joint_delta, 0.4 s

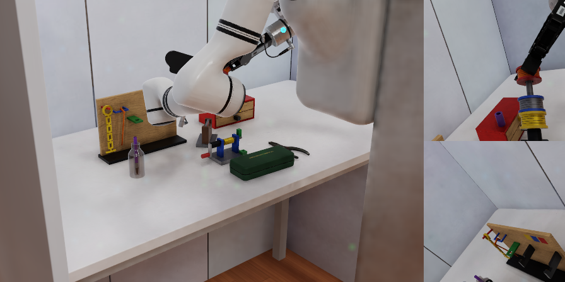R joints 27 95 -104 -81 -84 -53 157, 408 -17 216, 32 82 -48, 59 -56 -58, 32. L joints -6 -113 101 67 67 48 -63, 395 48 144, 55 -79 -28, -83 -48 -27, 16. Camera -631 852 578, 72 -57 -39, -62 -78 0

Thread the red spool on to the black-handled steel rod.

R500517489507488513495468 L500500500500500500500484
